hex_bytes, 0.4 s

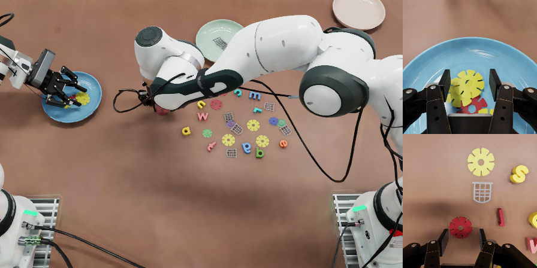R -120 1058 581, 2 100 -1, 100 -2 1, 53. L -400 1054 620, 77 61 -16, -20 1 -98, 53. Camera 1083, 0 91 42, 100 0 0

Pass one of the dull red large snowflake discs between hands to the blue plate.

80280783B80080080065F8038088008058057FC669
